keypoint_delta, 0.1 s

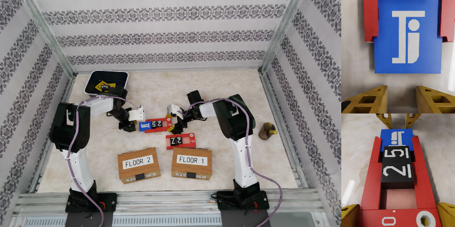R -35 876 531, -88 47 -7, -8 0 100, 70. L -207 880 521, 36 93 4, 9 1 -100, 25. Camera 893, -2 83 56, 100 3 0

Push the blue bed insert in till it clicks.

R500500500499500511501500489 L501500497501498502502499493
